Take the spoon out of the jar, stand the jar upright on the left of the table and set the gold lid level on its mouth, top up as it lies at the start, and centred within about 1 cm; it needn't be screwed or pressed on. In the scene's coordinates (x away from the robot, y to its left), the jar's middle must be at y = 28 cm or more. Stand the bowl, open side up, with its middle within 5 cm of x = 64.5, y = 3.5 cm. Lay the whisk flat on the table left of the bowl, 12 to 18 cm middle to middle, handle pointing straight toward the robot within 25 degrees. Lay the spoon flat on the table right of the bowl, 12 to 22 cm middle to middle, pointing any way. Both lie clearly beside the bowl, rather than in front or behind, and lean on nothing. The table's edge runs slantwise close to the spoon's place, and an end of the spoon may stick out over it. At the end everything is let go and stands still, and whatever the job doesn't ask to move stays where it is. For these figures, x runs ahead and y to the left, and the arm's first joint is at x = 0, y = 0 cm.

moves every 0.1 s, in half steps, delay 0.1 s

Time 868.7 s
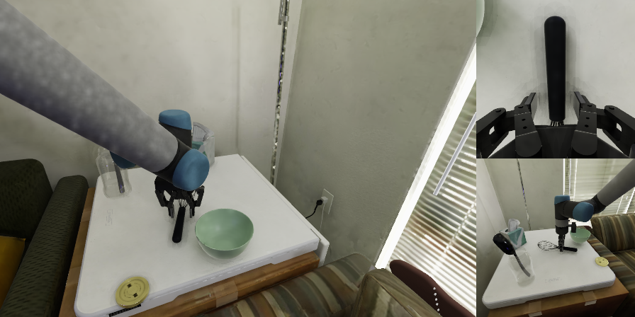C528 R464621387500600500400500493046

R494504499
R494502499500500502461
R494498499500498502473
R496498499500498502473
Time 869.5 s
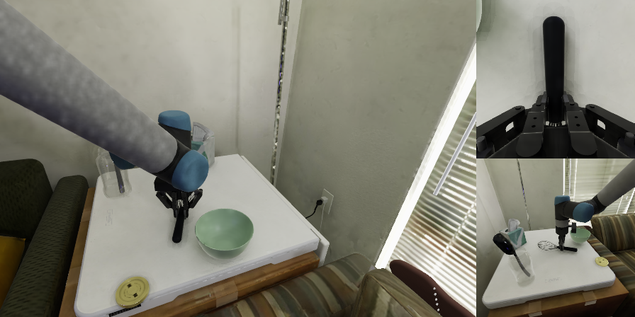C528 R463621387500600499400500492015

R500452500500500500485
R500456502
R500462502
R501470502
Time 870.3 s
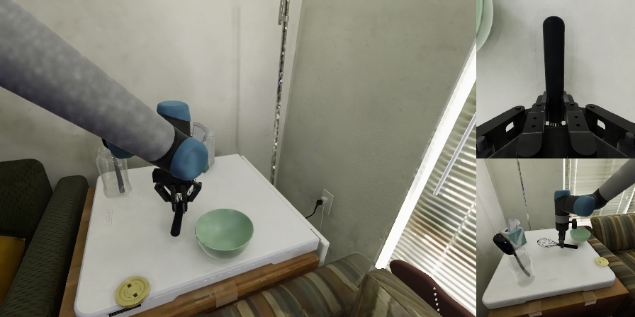C528 R463616386499600499400499492015

R503490503
R503490503
R501492502
R501494502
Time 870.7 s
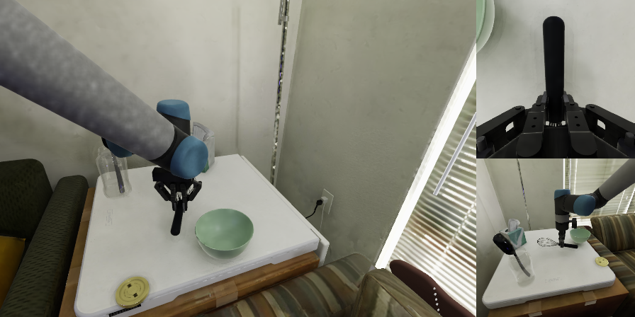C528 R463615386500600499400499492015

hold
hold
hold
hold
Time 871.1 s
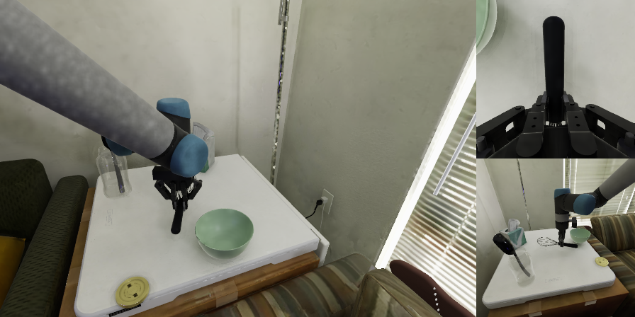C528 R463614387500600499400500492015

hold
R473504499500512500490
R447506499500524500490
R400508497500542500490
R361508495500558500490
R332508494500570500490
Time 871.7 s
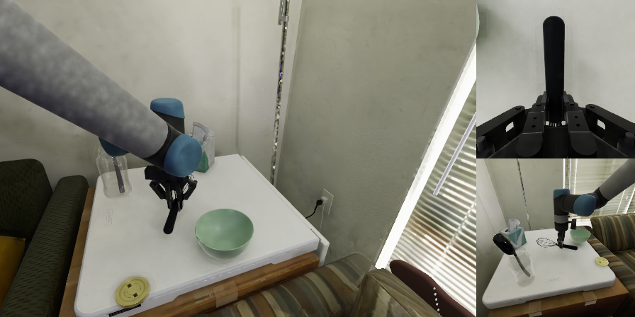C528 R457614387500600500400500501015

R316508494500578500490
R328512495500572500490
R344514495500566500490
R384524495500548500490
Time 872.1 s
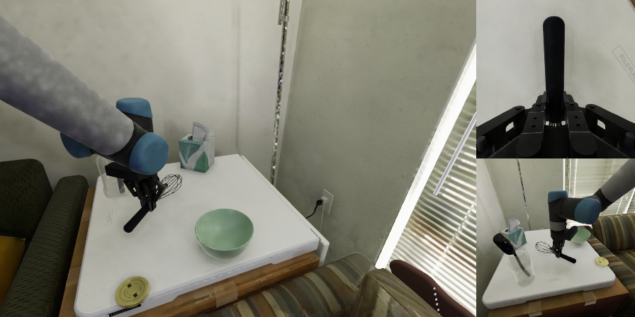C528 R437615387500600500405500531015

R417532495500534500490
R448532495500520500490
R470532496500512502490
R483530496500506502490
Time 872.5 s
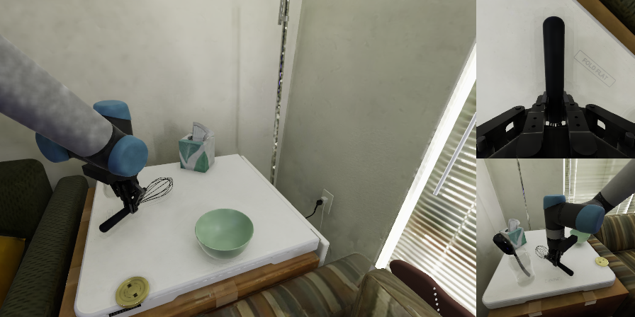C528 R426618387500600500411500546015

R489526495
R493522494
R493516494
R495514495498500500531
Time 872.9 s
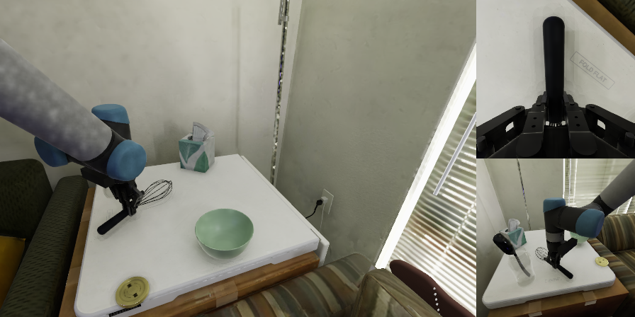C528 R425620387500600500412500548015

R495512495498500500531
R495510495498500500531
R497508495498500501531
R497506495500500502530
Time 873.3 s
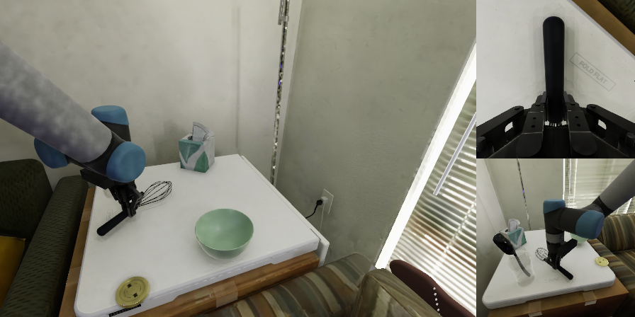C528 R425621387500600500412500548024

R499504498500500502514
hold
hold
hold
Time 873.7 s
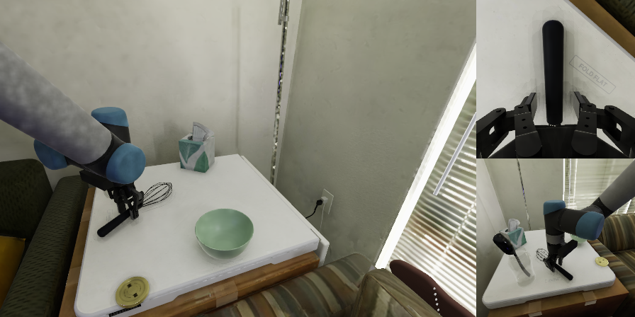C528 R424621386499600499412500548046

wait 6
R504474501
R506452500
R535418492497502495500
R561392487496502493500
R602386474495504488500
R635390466492506483500
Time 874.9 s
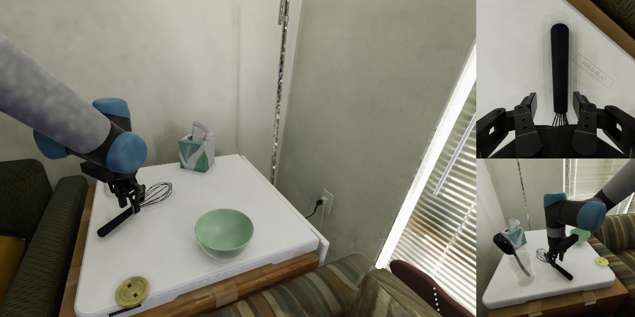C528 R427614385500600498412501548046

R661404459490506481493
R677420454491506479493
R688432451489506479491
R692442450489506479490
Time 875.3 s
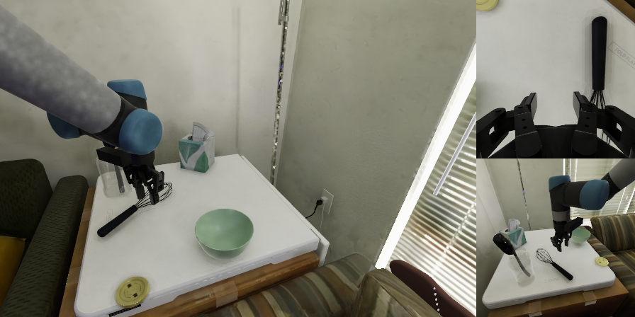C528 R445603380507600494414509550045

R690458450489506479492
R684472450488506481500
R652496456492506483500
R621516463493504488500
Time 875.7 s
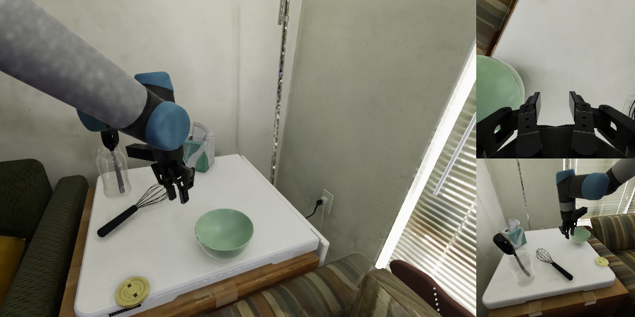C528 R468597375515598490416518551036

R581526473496502493500
R552530482
R529524491
R516516496
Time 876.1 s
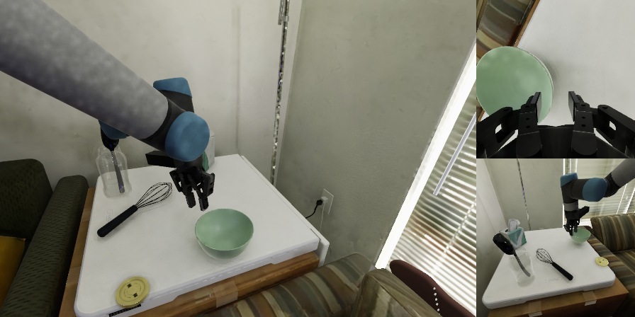C528 R479600371519597487418523552035

R509510498
R506504500
R504502501
hold
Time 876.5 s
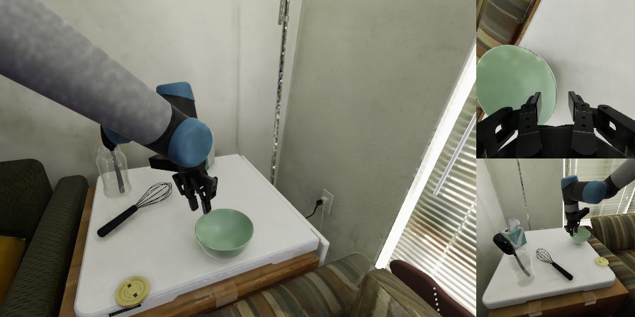C528 R481601370519597487418523552035

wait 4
R500518498
R503536495
R506546493
R506552491
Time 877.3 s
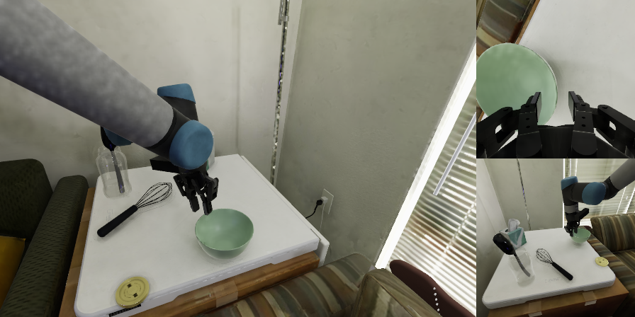C528 R481603371519597487418523552035

R506546491
R504540493
R501530494
R501524494
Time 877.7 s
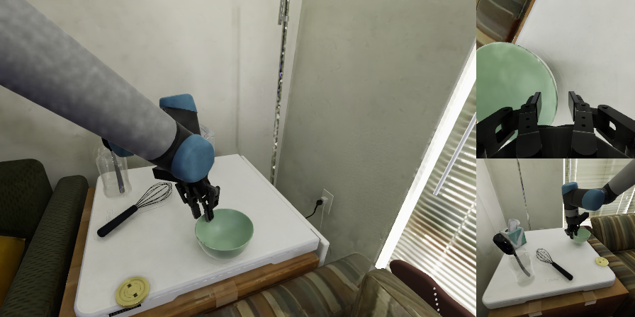C528 R482608370520597487418523552035

R500518494500502500476
R499512496500502500476
R499508496500502500476
R499506496
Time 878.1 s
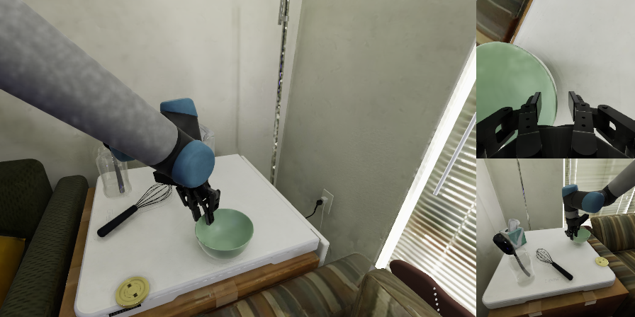C528 R482610370520597488418523552031

R499504496500500500472
R499502496500500500488
R499500496498500500489
R499500498498500500489
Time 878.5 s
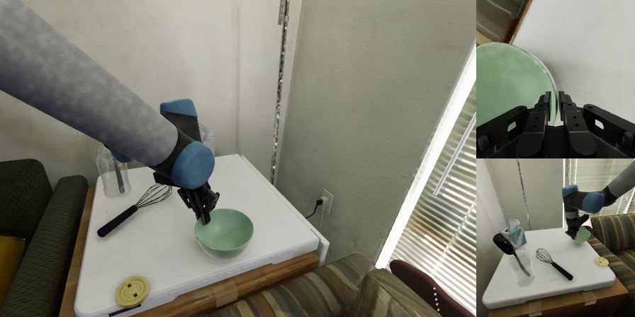C528 R482610370520597488418523553009

R498484500500500500494
R498470500500500502494
R498460501500500502494
R500452502
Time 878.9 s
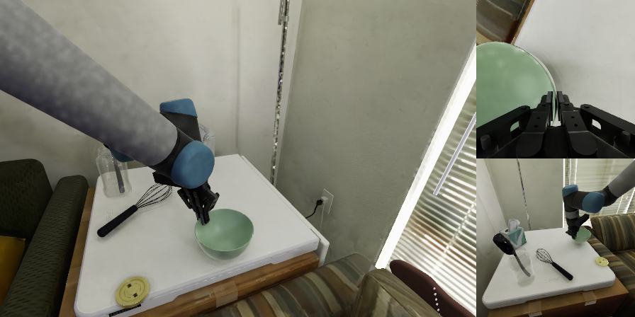C528 R482609369520597487418524553006

R501454502
R501460504
R503468505
R503476505
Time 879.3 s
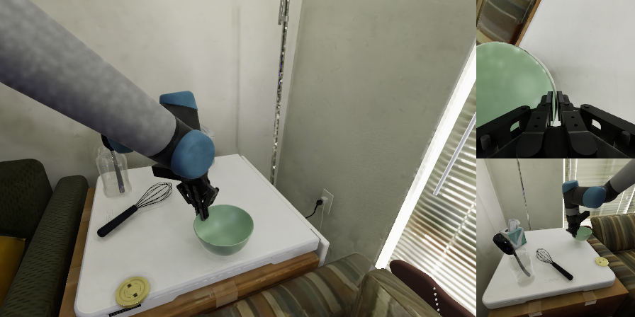C528 R482605369519597486418523552006

R503482505
R503486505
R503488505
R503490505
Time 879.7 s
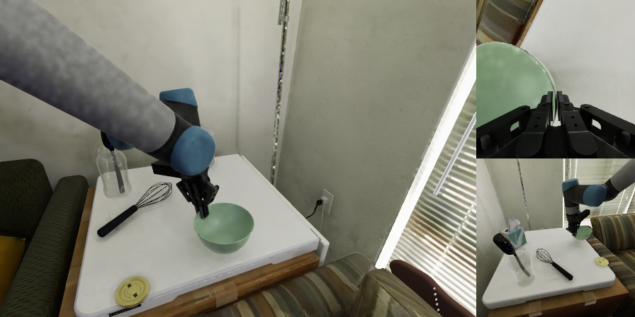C528 R482604369519597486418523552006

R501492504
R501496502
hold
hold
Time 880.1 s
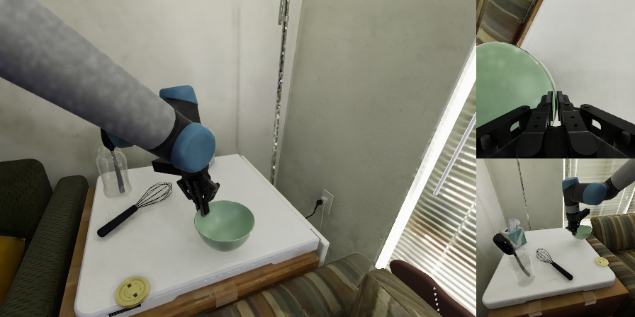C528 R482603369519597487418523553006

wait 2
R473504508
R450504516
R405506532
R369508545
R344510553
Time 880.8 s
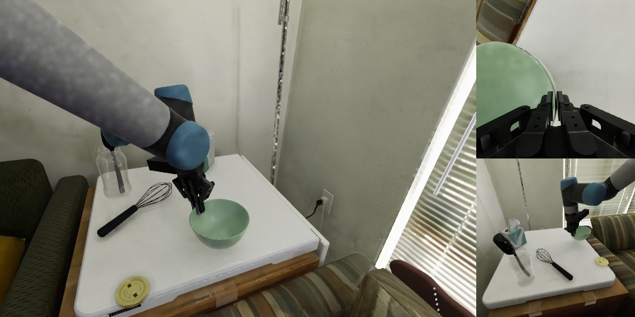C528 R477603371519597487418523553006

R328510557
R340514552
R356516546
R390524534
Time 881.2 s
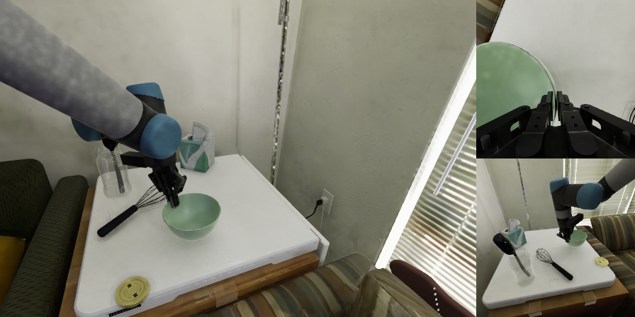C528 R459604378519597487418523553006

R422532523
R449536512
R470536505
R482532499
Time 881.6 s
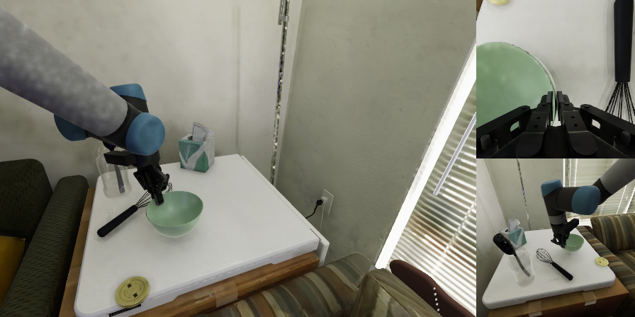C528 R449606382519597487418523553006

R488528497
R492522498
R493518496
R495514497498500500528
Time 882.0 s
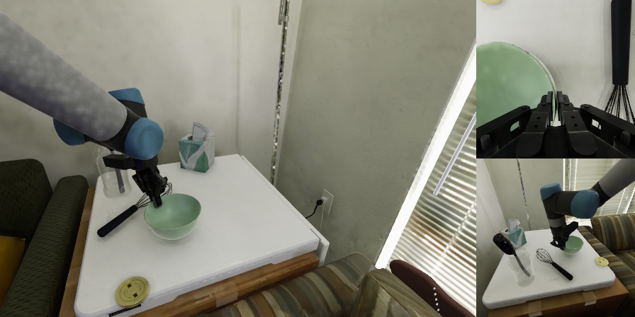C528 R448608382519597487418523553006

R495512497498500500528
R495510497498500500528
R495510497500500500528
R495508497500500500524
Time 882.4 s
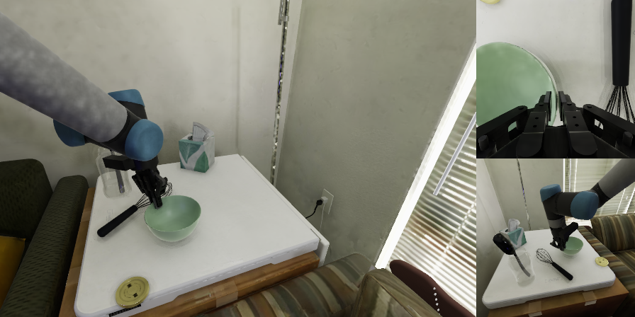C528 R447609382519597487418523553018

R497506497500500500508
R497504497
hold
hold
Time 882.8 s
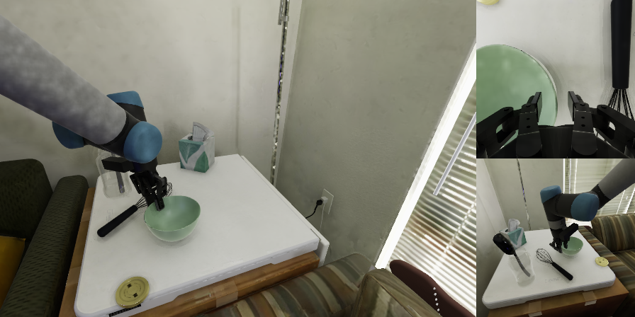C528 R447610382520597487418523553034

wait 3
R494476507502498500500
R487454511506494500500
R460420527523482498508
R436392539540468496508
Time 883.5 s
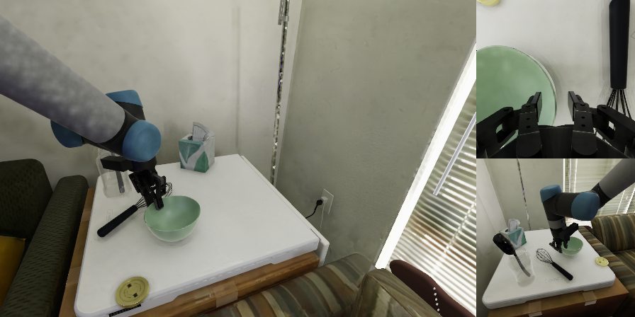C528 R446608382520597488418523552034

R408374555563452495517
R386364566580440494517
R372362575593430493523
R362360578599426492518
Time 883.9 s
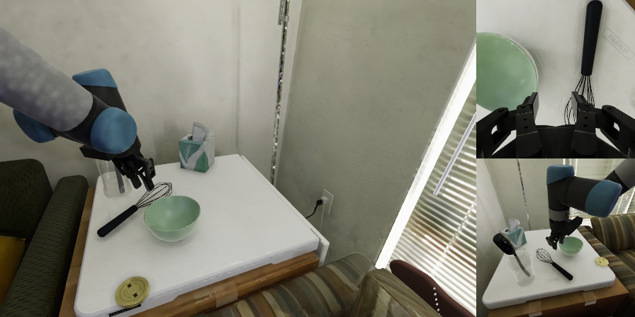C528 R436595388521597514410513542044

R357362581603422491524
R354364580606420490519
R356374585604422489522
R359384590599424490517
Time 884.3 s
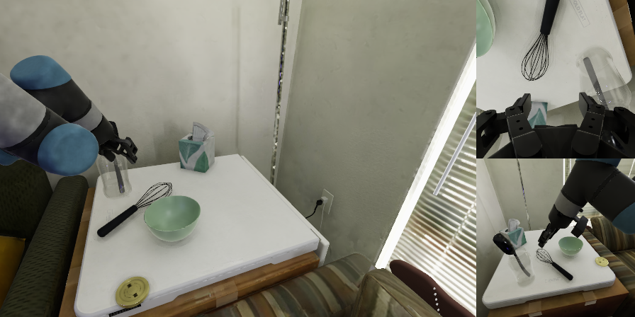C528 R420580399512581558401504515062

R386414584581440492515
R410444578562452493510
R439472561540470496507
R463490548524482496500
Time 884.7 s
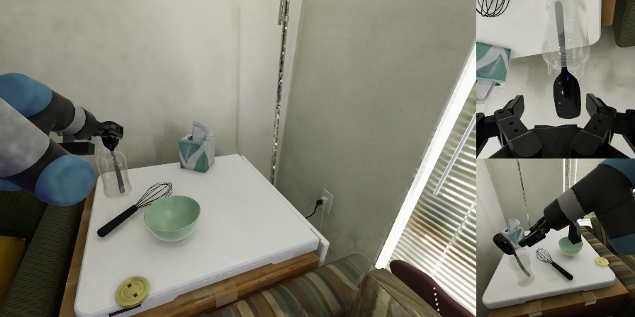C528 R406569409495555583401506490078

R479496534513490497500
R488500522506494500500
R495498513
R498498508
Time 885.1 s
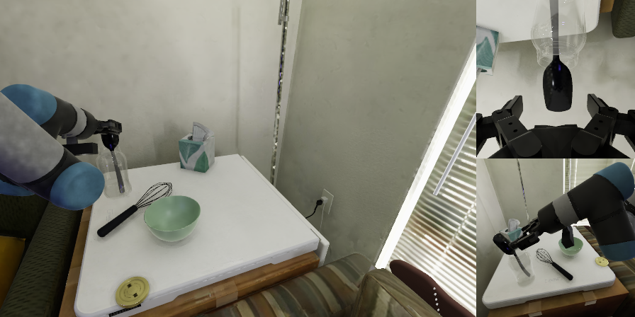C528 R402569414491549587401508485080

R499498504
hold
hold
hold
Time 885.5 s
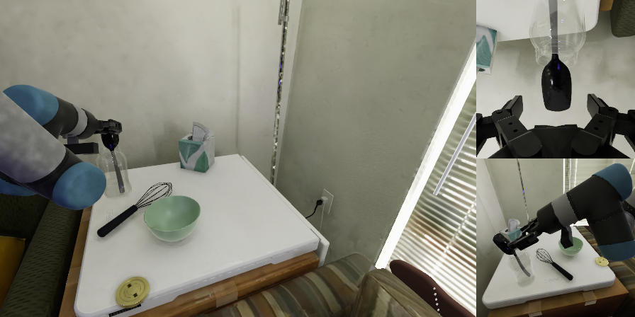C528 R402568414490549587402508484080

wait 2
R497510520498496500500
R492522539494492499500
R490532555492490498500
R486538564492488498500
R487536559494490499500
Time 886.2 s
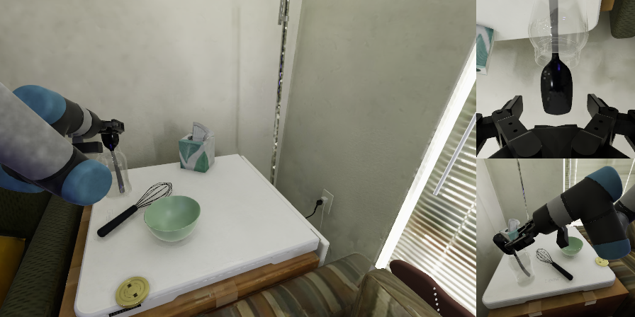C528 R401570418488550586402508482080

R487532552496492499500
R490524541
R490520531
R492514523
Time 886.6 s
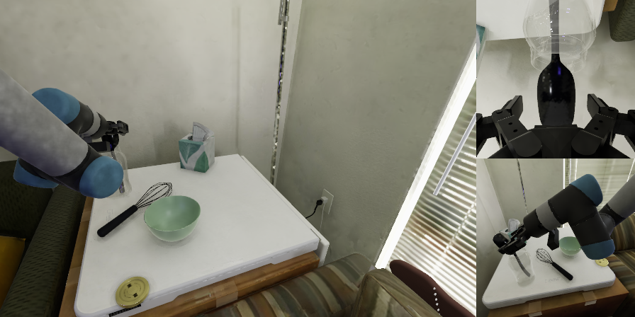C528 R400574425485552584403508478080

R494510515
R496508509498500500460
R497504505498502500460
R497504503498502500460
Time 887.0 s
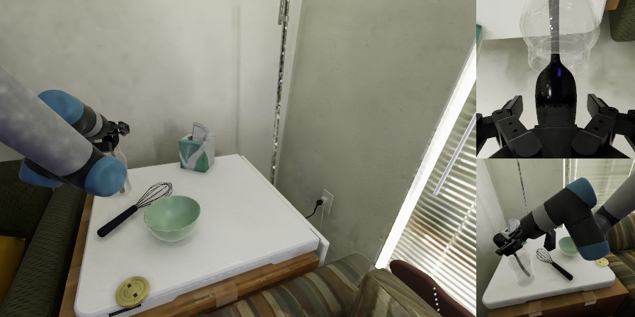C528 R400575427485552584403508477080

R498502501
R498502501500500500460
R498502500500500500460
R498500500500500500460
